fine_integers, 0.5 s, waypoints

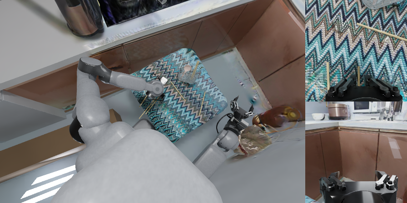R 657 -198 274, 95 14 -27, 15 -99 0, 88. L 390 223 43, 23 4 -97, 14 -99 0, 16. Camera 100 9 1148, 19 19 -96, 71 -71 0
65687,-19828,27432,-24272,-1834,-18412,8780,39007,22262,4349,-30925,-2174,-3640,1637

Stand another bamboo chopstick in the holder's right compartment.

65687,-19828,27432,-24272,-1834,-18412,8780,39223,22476,995,-30995,-2175,-3231,1736
